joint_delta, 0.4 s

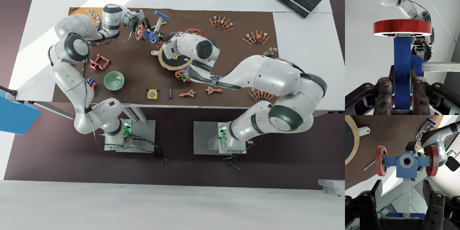R joints 43 -17 5 -134 -32 171 -94, 395 89 363, 61 54 -58, -11 78 61, 64. L joints 31 44 -49 -94 -53 64 -19, 450 161 300, -72 -65 24, 61 -43 66, 23. Camera -219 11 1142, 25 1 -97, 3 -100 0

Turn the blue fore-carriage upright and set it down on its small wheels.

R501533496515500530495499 L500500500500500500500477
